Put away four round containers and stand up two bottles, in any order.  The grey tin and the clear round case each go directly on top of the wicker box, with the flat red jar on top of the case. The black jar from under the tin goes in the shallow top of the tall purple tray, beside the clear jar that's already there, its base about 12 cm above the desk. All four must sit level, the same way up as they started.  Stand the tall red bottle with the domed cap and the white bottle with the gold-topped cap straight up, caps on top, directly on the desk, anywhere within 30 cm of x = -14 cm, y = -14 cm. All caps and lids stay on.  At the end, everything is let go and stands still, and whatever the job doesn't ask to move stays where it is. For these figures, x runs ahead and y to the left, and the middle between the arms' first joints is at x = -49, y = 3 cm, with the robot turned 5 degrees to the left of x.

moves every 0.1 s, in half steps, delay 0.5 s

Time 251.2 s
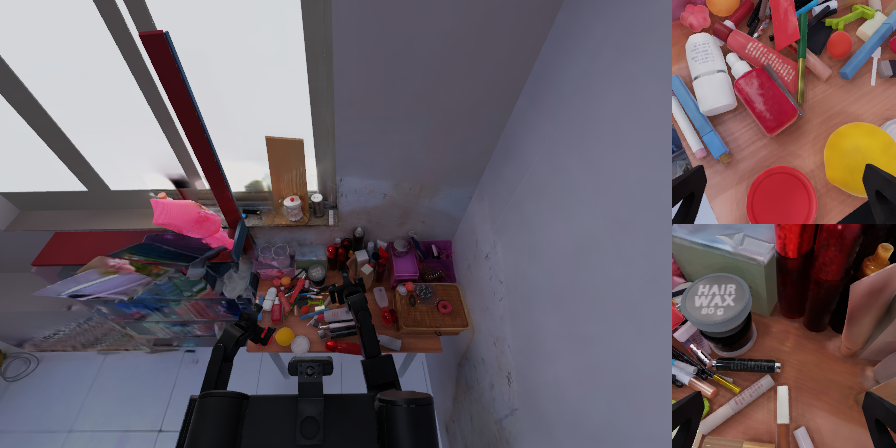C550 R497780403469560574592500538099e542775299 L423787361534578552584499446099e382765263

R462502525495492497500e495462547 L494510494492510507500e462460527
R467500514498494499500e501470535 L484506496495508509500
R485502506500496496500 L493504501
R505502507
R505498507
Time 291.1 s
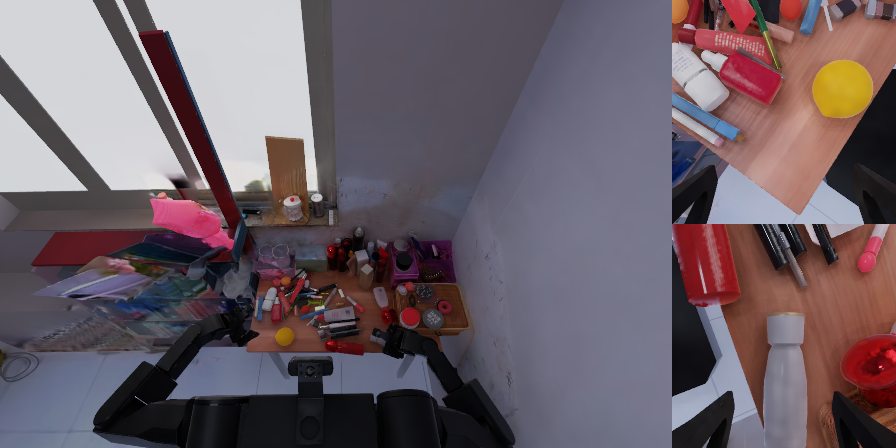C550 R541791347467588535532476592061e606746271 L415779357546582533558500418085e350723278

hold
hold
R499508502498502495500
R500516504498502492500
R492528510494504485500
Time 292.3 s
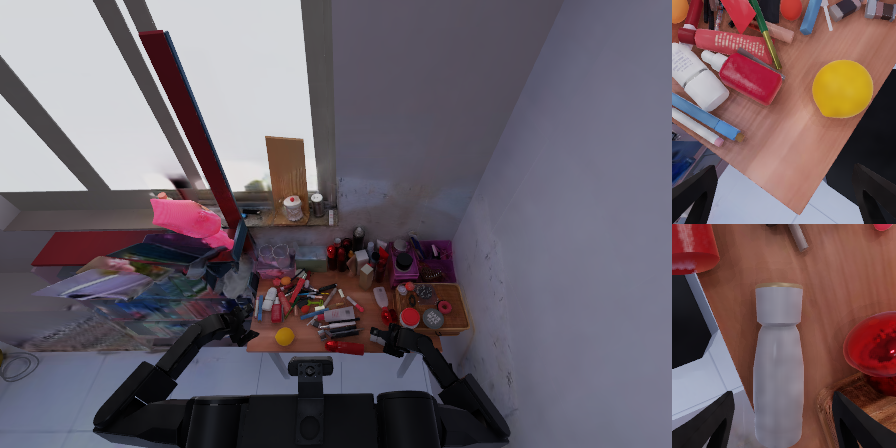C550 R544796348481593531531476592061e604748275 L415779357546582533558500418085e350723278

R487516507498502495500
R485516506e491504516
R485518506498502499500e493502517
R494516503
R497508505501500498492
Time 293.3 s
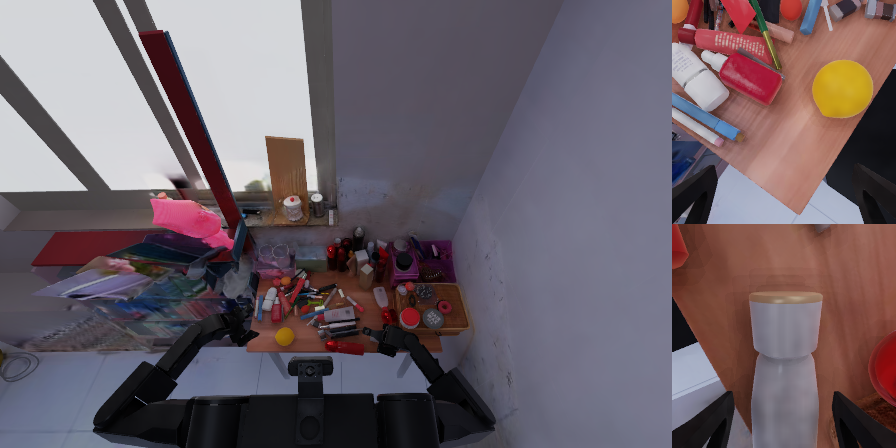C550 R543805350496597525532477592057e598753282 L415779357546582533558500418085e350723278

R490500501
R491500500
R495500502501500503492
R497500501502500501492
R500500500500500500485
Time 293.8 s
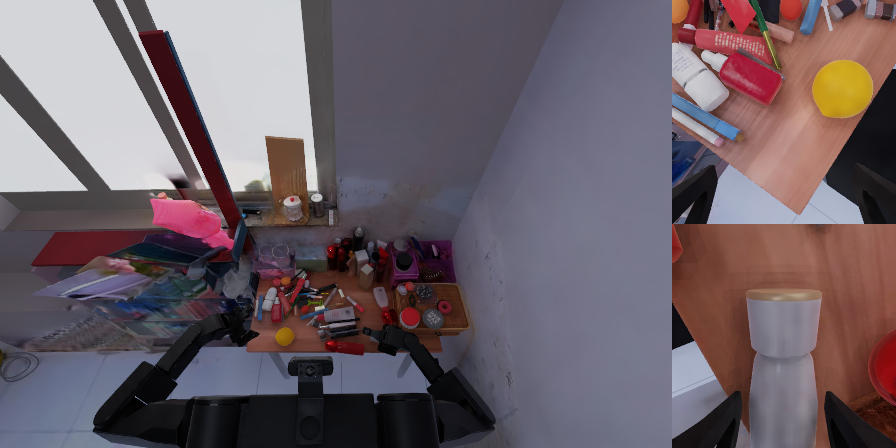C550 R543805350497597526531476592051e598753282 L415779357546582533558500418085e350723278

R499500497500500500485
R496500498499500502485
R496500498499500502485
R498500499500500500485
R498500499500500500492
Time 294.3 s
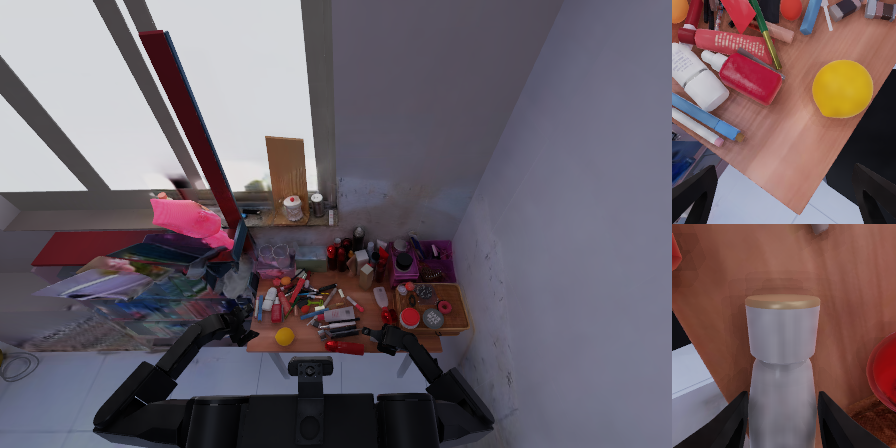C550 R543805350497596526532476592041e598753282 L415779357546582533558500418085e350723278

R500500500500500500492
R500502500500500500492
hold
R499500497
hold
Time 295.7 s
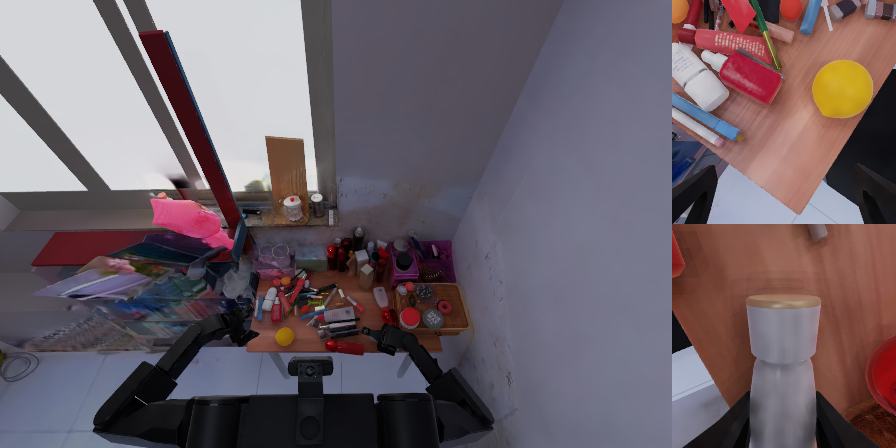C550 R541805351494596527532476592037e598753281 L415779357546582533558500418085e350723278

R506464485526512528490
R504466484529514530490
R501466482530514532490
R493466483528516536490e495494422
R492466489529516539490
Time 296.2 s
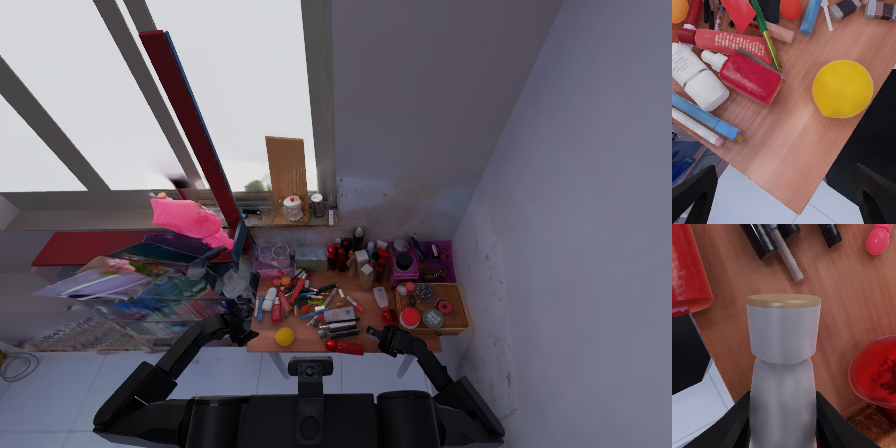C550 R539798350474588539539473588037e602750273 L415779357546582533558500418085e350723278

R493468492531514540490
R511476501529518539490
R522486510525520538490
R538502518523524538490
R545508522523526538490
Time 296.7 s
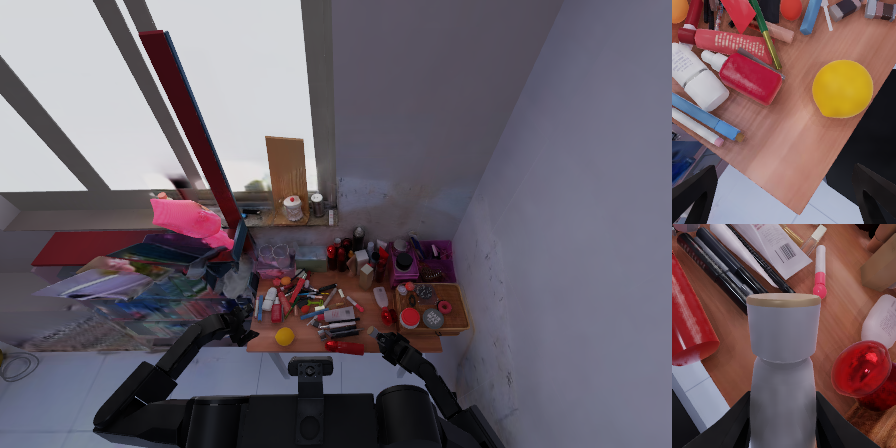C550 R536789347452558566562469572037e601750253 L415779357546582533558500418085e350723278

R543520521517528536490
R541524520514528533490
R536528517512526527490
R531530515512526525490
R523530512508520518490
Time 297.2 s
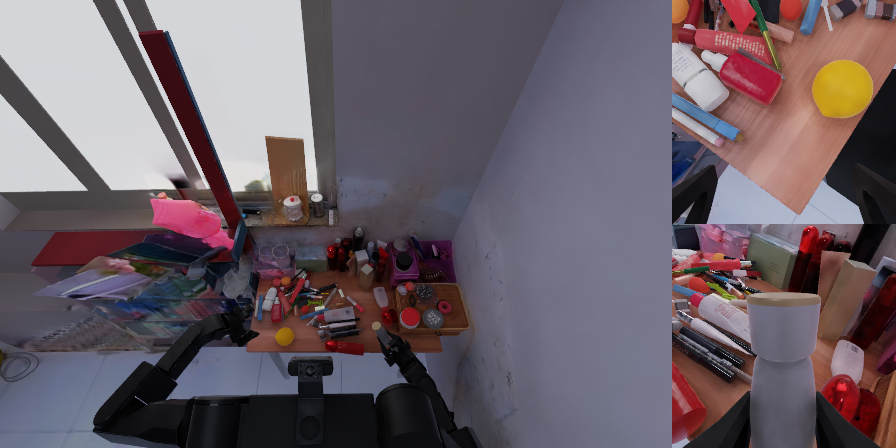C550 R538782351450516585583480552037e592755241 L415779357546582533558500418085e350723278

R516528513505516512490
R515522510504510505490
R508520507503506504490
R505516507
R502512508
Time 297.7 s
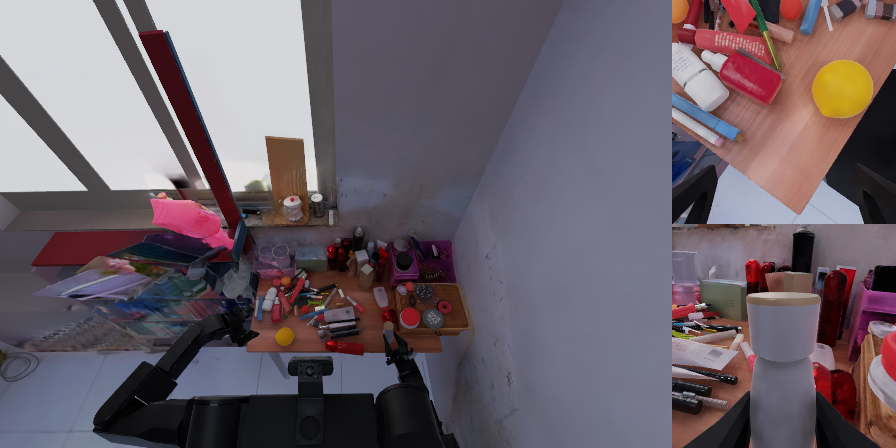C550 R544788353466497594594496534037e581762238 L415779357546582533558500418085e350723278

R503506506
R503502506
R502498505
R502498505
R500498504
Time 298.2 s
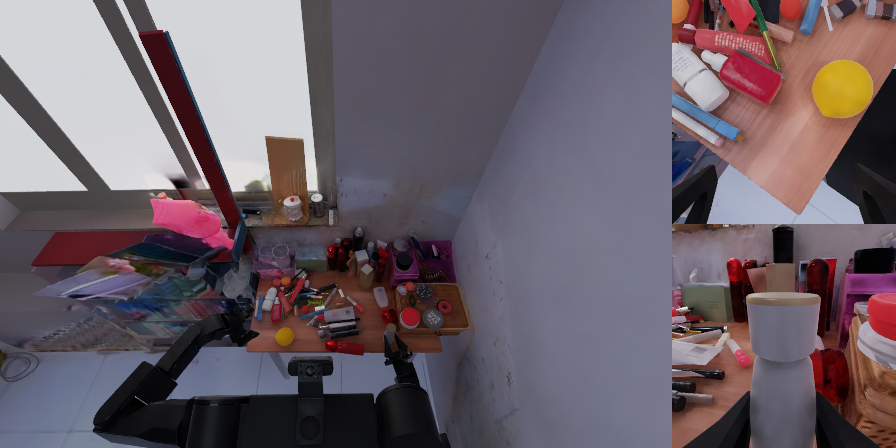C550 R546794354473493596596501527037e576765238 L415779357546582533558500418085e350723278

R500498504
R500498504
hold
hold
hold
hold
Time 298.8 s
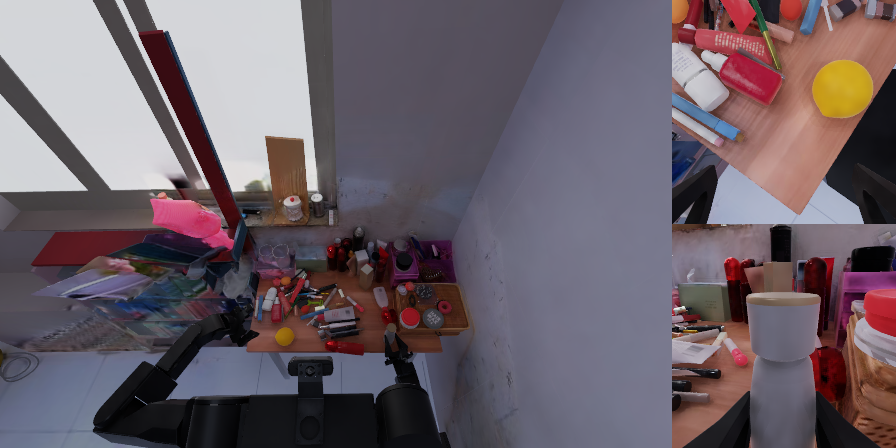C550 R546794354474493596596501527037e575766239 L415779357546582533558500418085e350723278

R500500500501500498528
R500500500501500498528
R500500500500500500520
hold
hold
hold
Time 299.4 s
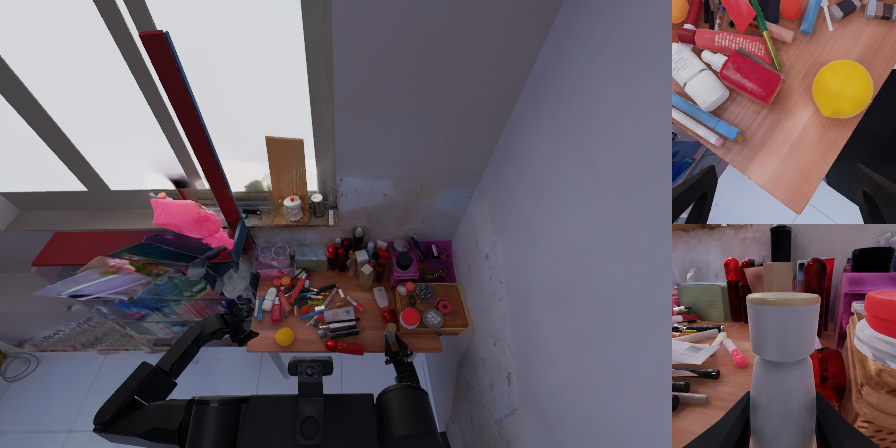C550 R546794354473493596596500527040e575766239 L415779357546582533558500418085e350723278

hold
R503500495
R503498490
R506496481498498499500
R509492475
R512492466493494496500
R512492461489490494500
R511484458491486491500
R507486458488482489500
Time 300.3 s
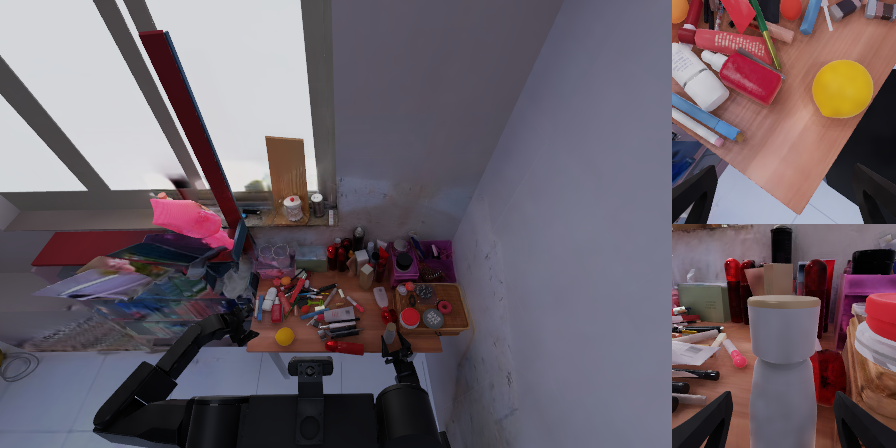C550 R546794354473492596596500527063e576765239 L415779357546582533558500418085e350723278

R500488459484480487500
R493486462484478487500
R481486464485476485500
R473488462483474481500
R462490461482470479500
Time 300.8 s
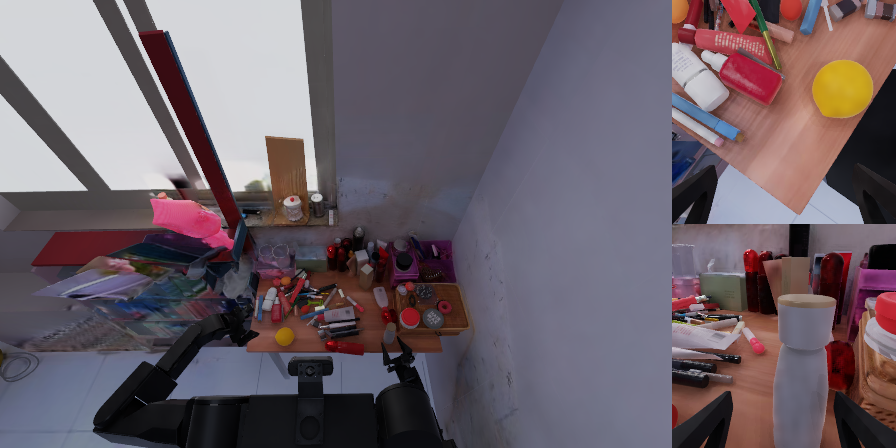C550 R545793346464500593593498536063e581760234 L415779357546582533558500418085e350723278

R450490462482466479500
R444492469484464475500
R440490476485464474500
R433486489486464472500
R430478498491462470500
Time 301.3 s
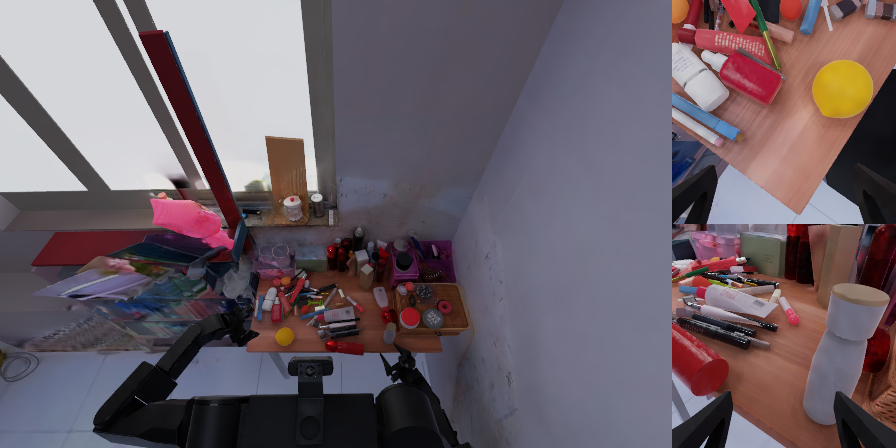C550 R540792337447524581582493556063e592751234 L415779357546582533558500418085e350723278

R430478507494460469500
R432484513493462467500
R436484526498464467500
R434482530500464470500
R439486533499470477500
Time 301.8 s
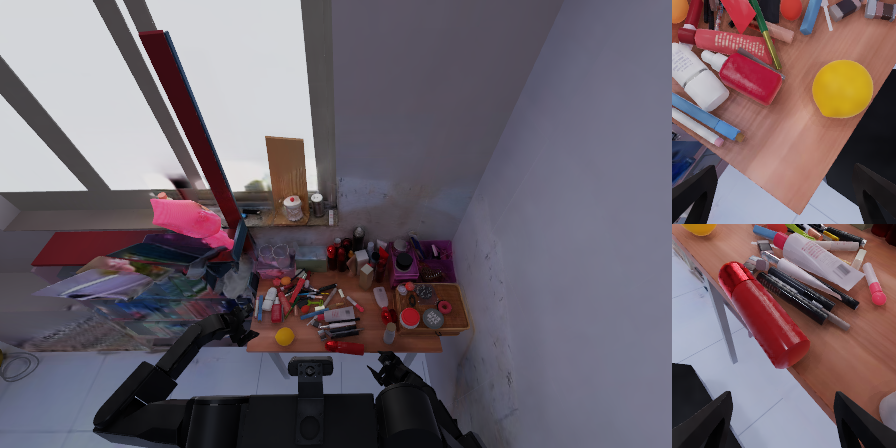C550 R526794330436551558562489578063e599748242 L415779357546582533558500418085e350723278

R443490533500474479500
R462500527501482482500
R469500524500486487500
R480502512498490492500
R484500512499494497500
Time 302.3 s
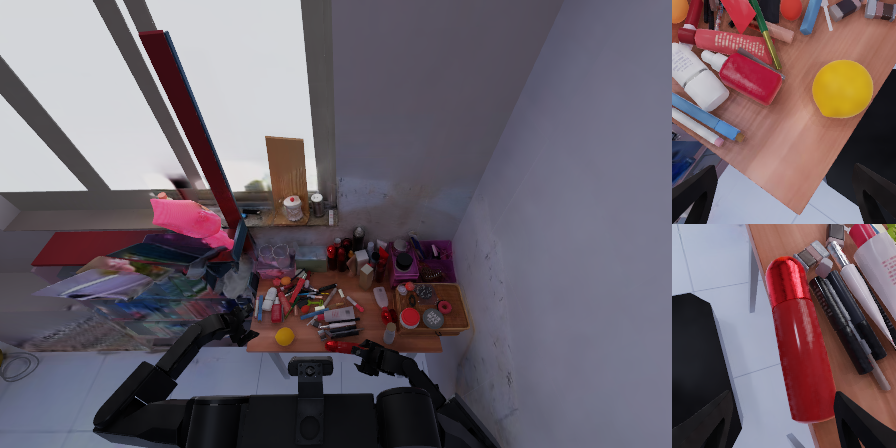C550 R512793335443575533528479594063e597755267 L415779357546582533558500418085e350723278

R494502503
R494502499
R494500499
R494500499
R494500499
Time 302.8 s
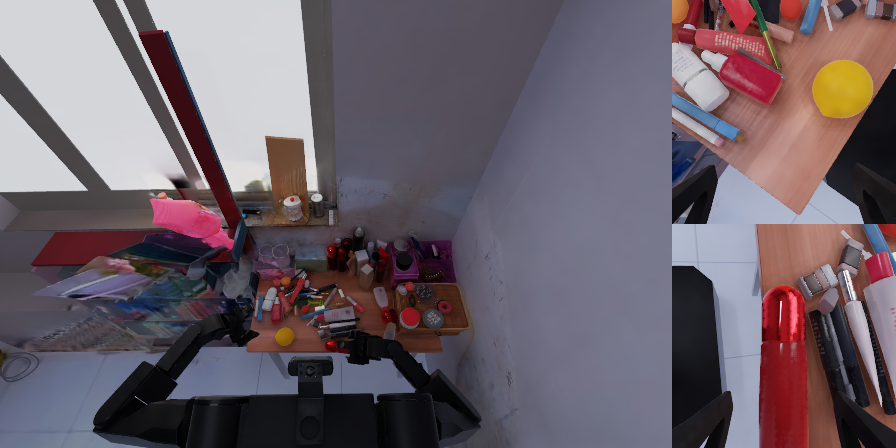C550 R504792341451583527511475596063e591759283 L415779357546582533558500418085e350723278

R496500500
hold
hold
hold
hold
R497508501500502496500
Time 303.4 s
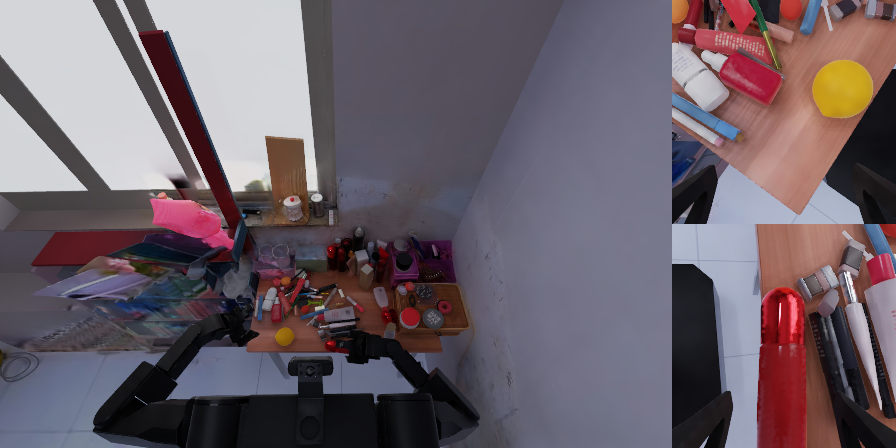C550 R504792341450583526510476596063e590760284 L415779357546582533558500418085e350723278

R494516503499504490500
R488528505498506483500
R489536512499508477500
R489526508499506486500
R492524507500504488500
R501526510501504482500
R498526508498504483500
R495520509500504488500
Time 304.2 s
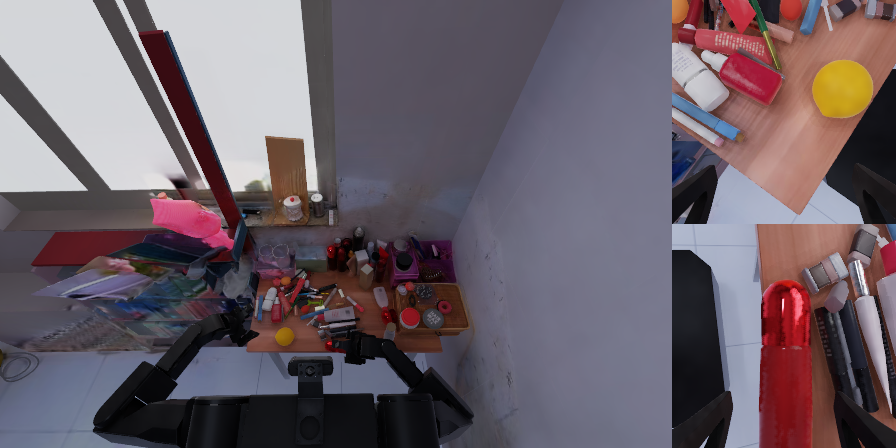C550 R502797341462589526511477597063e586762286 L415779357546582533558500418085e350723278

R500518509500504491500
R502518505500502491500
R501516507500502491500
R499514506501502494500e498496517
R501512507501502494500e500494516
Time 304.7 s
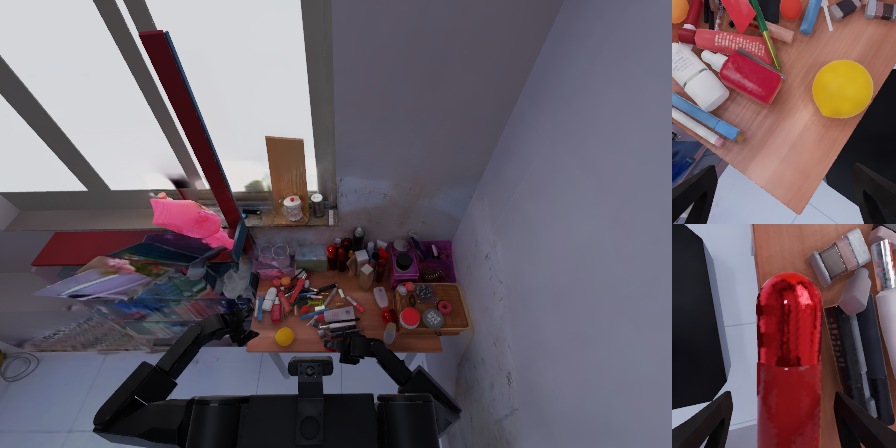C550 R501802342472593525511477597063e580765289 L415779357546582533558500418085e350723278

R507508504501500494492
R511506506502502496492
R510504503502502496492
R510504503
R508504502
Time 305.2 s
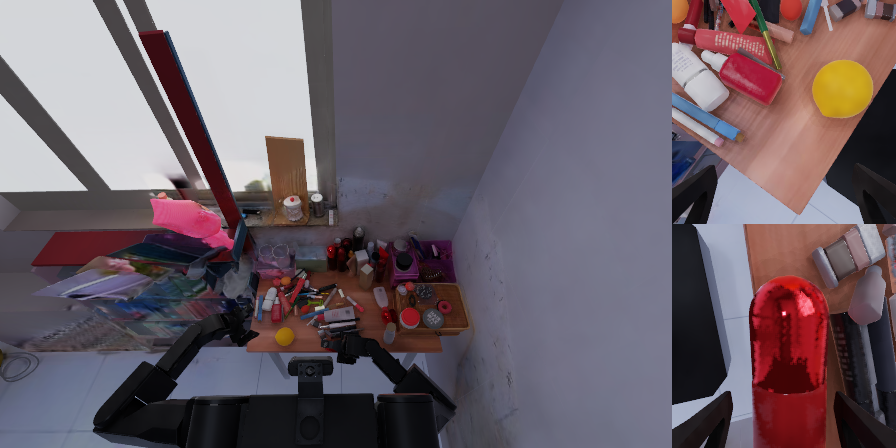C550 R499806343477594525511477597063e577766291 L415779357546582533558500418085e350723278

R508504502
R506502501
R505502498
R504502500500500500492
R503502499500500500492
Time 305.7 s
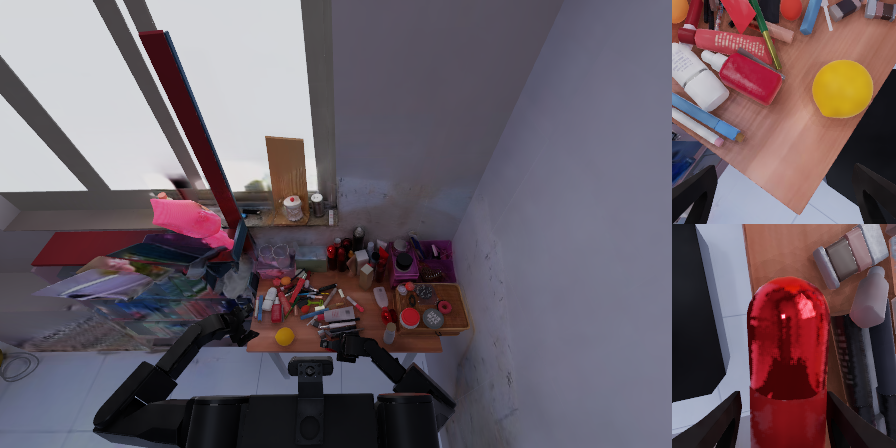C550 R500807344479594525511477597052e577766293 L415779357546582533558500418085e350723278

R504502497500500500485
R503502499500500500485
R503500499500500500485
R503500499500500500492
R503500499500500500492
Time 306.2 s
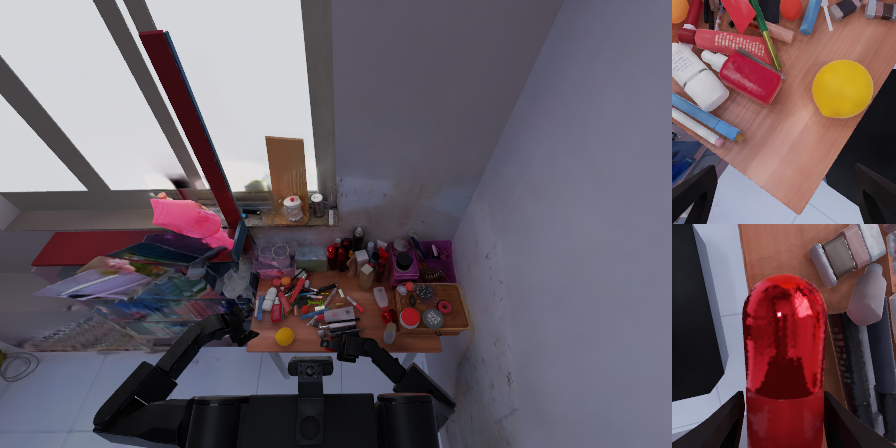C550 R500807344479594526512476596046e577766293 L415779357546582533558500418085e350723278

R504500502500500500492
hold
hold
hold
R503496499499500502490
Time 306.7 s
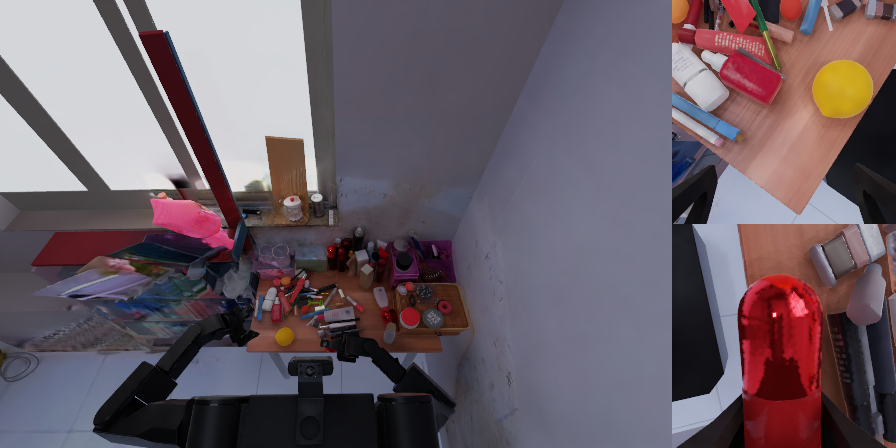C550 R500807344479594526512476596041e577766293 L415779357546582533558500418085e350723278

R503492499500500504490
R504482497501500510490
R500476496501498514490
R502464496502504522490
R498462495502508526490
R503460495503512531490
R505458496504516534490
R512460500504524534490
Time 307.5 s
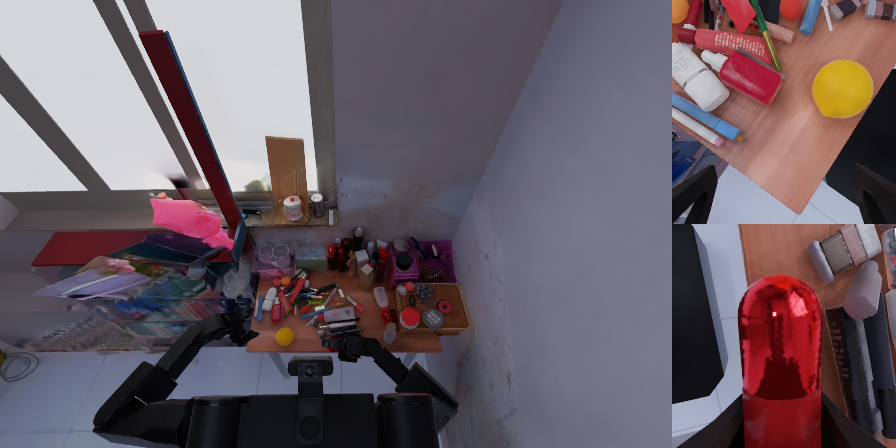C550 R501806344476593526512476596041e579765292 L415779357546582533558500418085e350723278

R509460500505526537490
R511462501509528537490
R516462504512530536490
R522466505513532534490
R526466510515534535490
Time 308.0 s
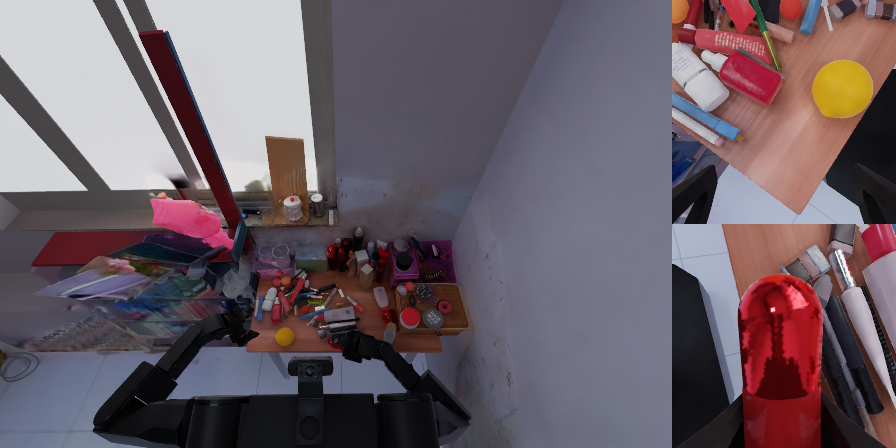C550 R502797344454583533530479593041e586763281 L415779357546582533558500418085e350723278

R527466513519534536490
R527466513524536536490
R525466513526538537490
R526470512525538534490
R526476514527538530490
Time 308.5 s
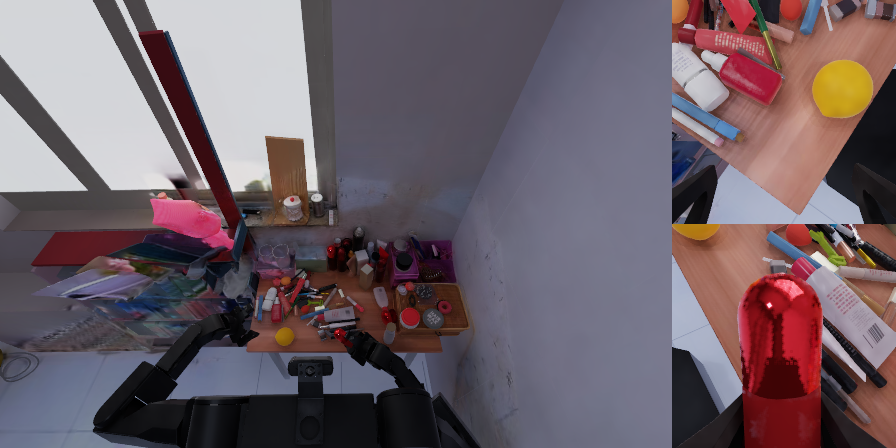C550 R506790346443563553557485581041e587763265 L415779357546582533558500418085e350723278

R528482515528538529490
R526496512527536526490e432522454
R525502509527536522490
R519512506523534520490
R515516506524534518490
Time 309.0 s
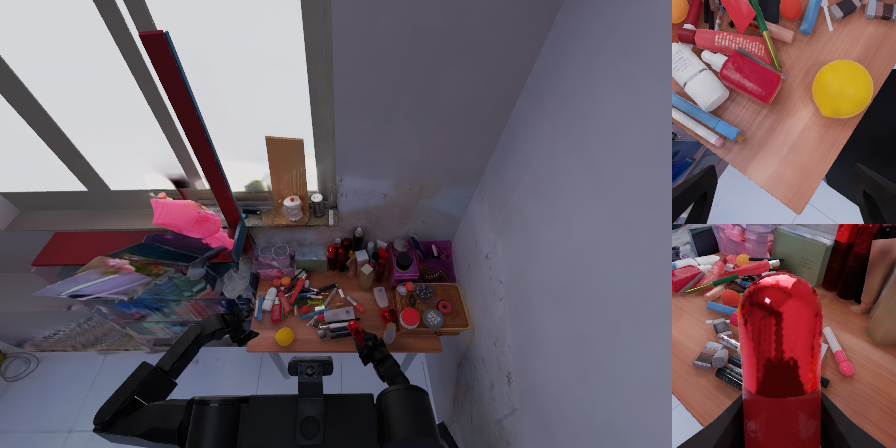C550 R515782350450529581583489555041e581765247 L415779357546582533558500418085e350723278

R510524503520530513490
R507532504516526513490
R504532502511520508490
R501534503508516507490
R501526503504510505490
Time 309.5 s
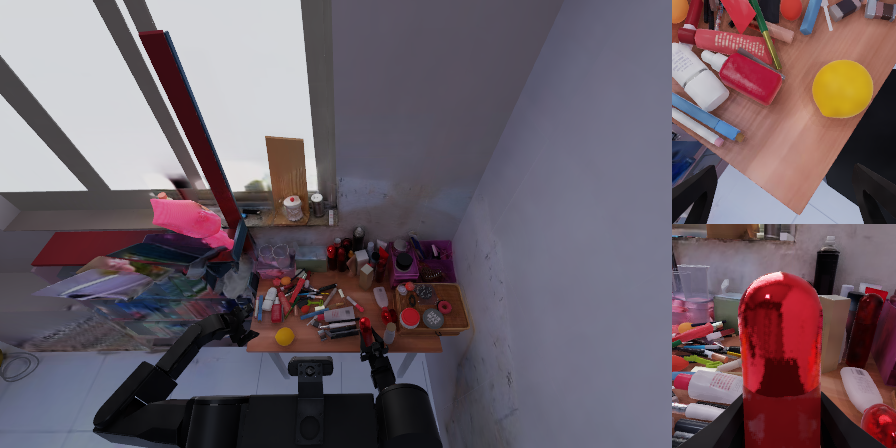C550 R522778354477492597597495523041e565770237 L415779357546582533558500418085e350723278

R498522508503506504490
R500510509504504502490
R499508511
R498502508
R498502508
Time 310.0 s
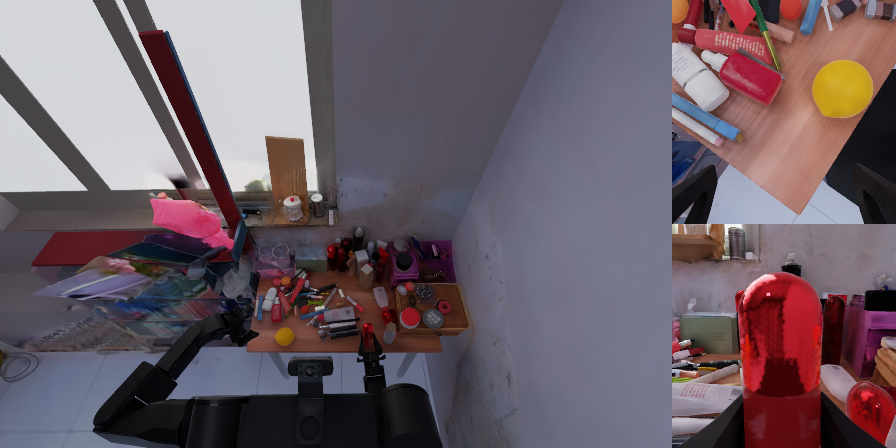C550 R523786352491482598600499509041e554773236 L415779357546582533558500418085e350723278

R498502508
R499502506
R497502505
R497502505
R497502505
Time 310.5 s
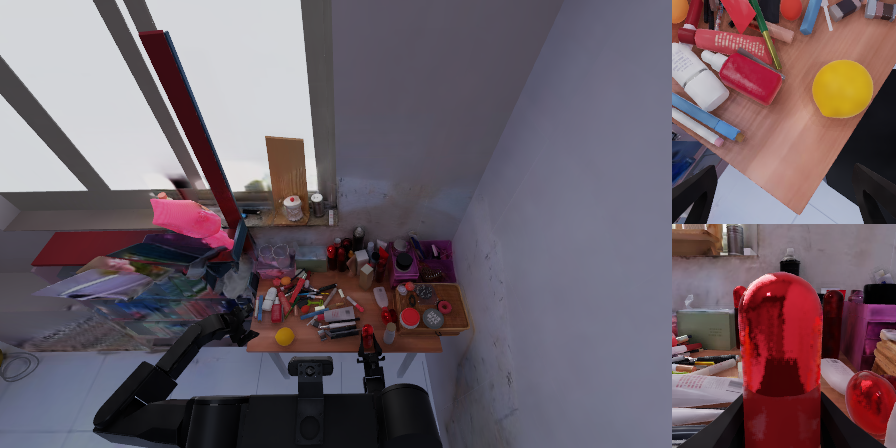C550 R524788352491480598600499509041e553773237 L415779357546582533558500418085e350723278

hold
hold
hold
hold
hold
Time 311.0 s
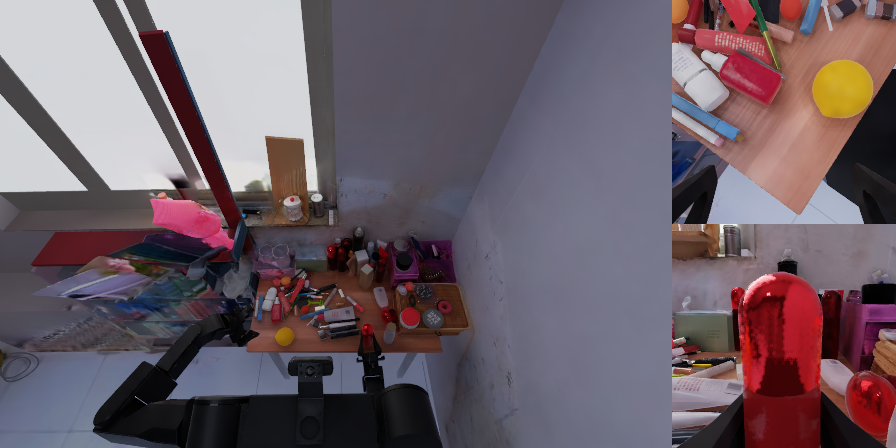C550 R524788353493480598600500507041e552774237 L415779357546582533558500418085e350723278

R500502500500500500525
R500502500500500500525
R500498500500500500517
R500492500
R500492500
R500494500
R500496500
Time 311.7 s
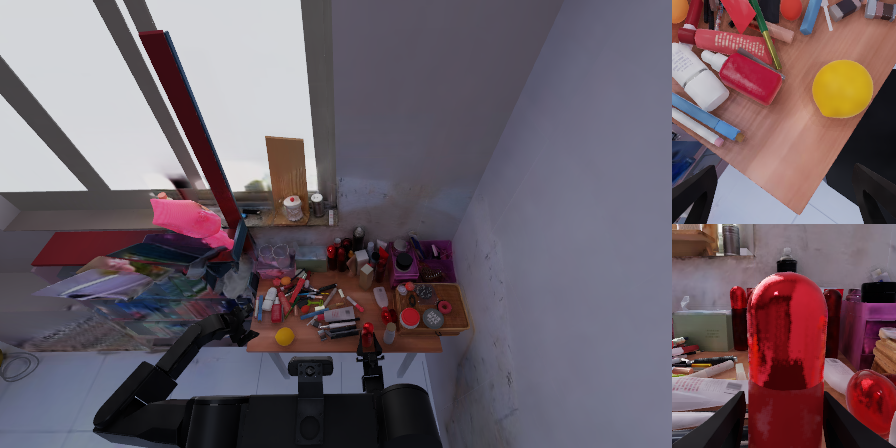C550 R524789353493480598600500507054e551774237 L415779357546582533558500418085e350723278

R500494496
R500494488
R502490476
R502488467
R503488445
R504484434
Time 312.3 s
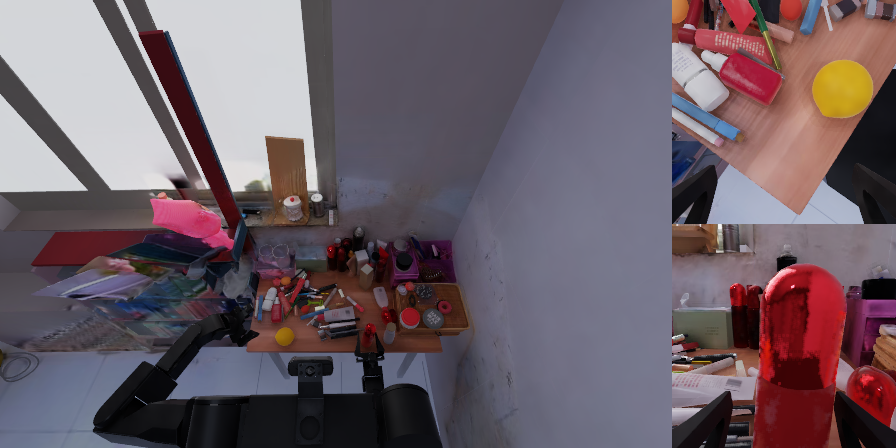C550 R524789353493481598600500507064e551774236 L415779357546582533558500418085e350723278

R505478432
R504474434
R504474443
R504480450
R505486466
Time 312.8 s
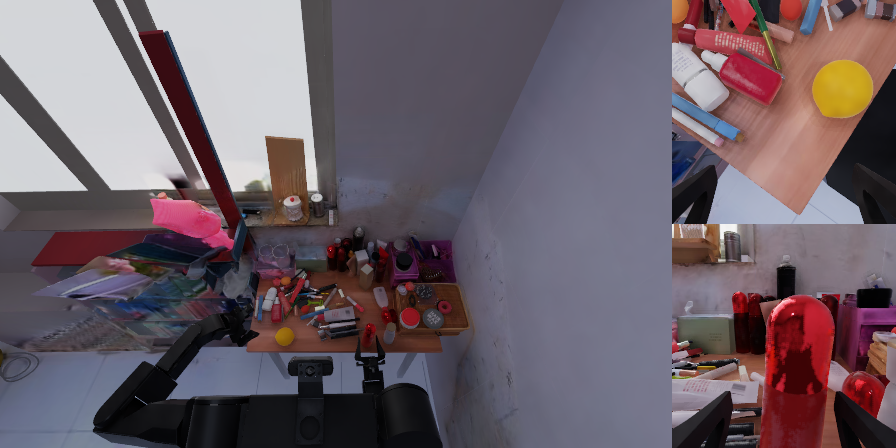C550 R524786347494479598600501506064e552771231 L415779357546582533558500418085e350723278

R504492477
R502496488
R503500490
R502504492
R500504491
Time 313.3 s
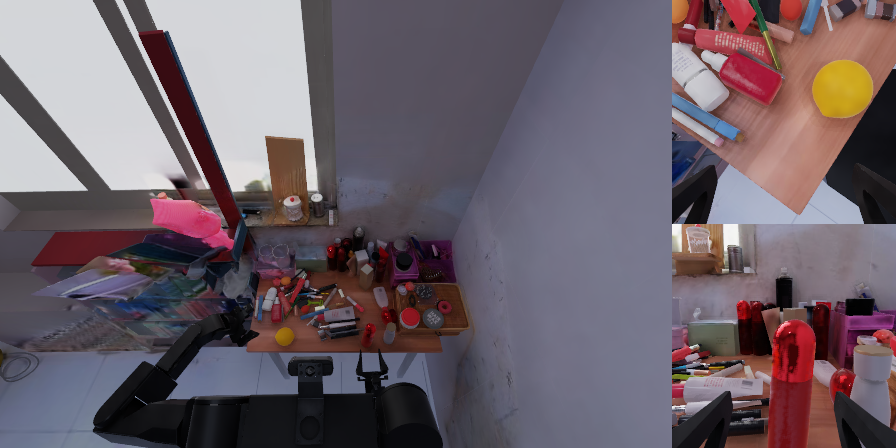C550 R524780334495480598600502505064e552765219 L415779357546582533558500418085e350723278

R500504491
R502504492
R501504494
hold
hold
hold
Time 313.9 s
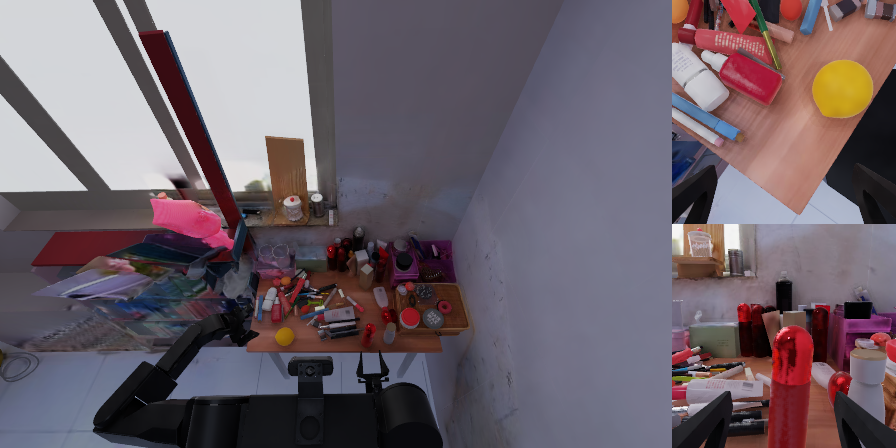C550 R525779333495479598600501506064e553763217 L415779357546582533558500418085e350723278

hold
hold
hold
hold
hold
